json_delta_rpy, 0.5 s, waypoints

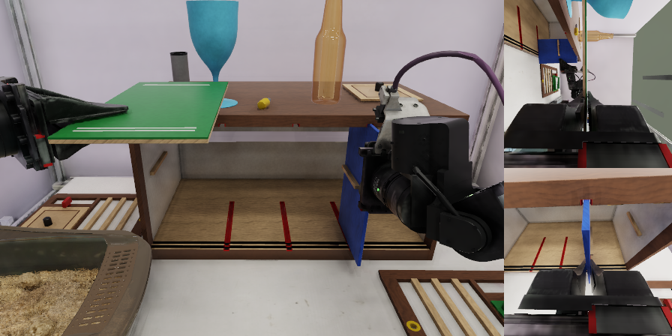R 365 -173 172, 99 2 -15, 2 -100 0, 6. L 211 163 330, 72 -70 1, -1 1 100, 6. Camera -145 6 425, 92 2 -40, 2 -100 0

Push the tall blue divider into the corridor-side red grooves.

{"right": {"position": {"x": 47.3, "y": 3.9, "z": 3.3}, "rotation": {"roll": -0.1, "pitch": -1.5, "yaw": 0.9}, "grip": 0.00}, "left": {"position": {"x": 0.2, "y": 0.0, "z": 0.0}, "rotation": {"roll": -0.1, "pitch": 0.1, "yaw": 0.0}, "grip": 0.00}}
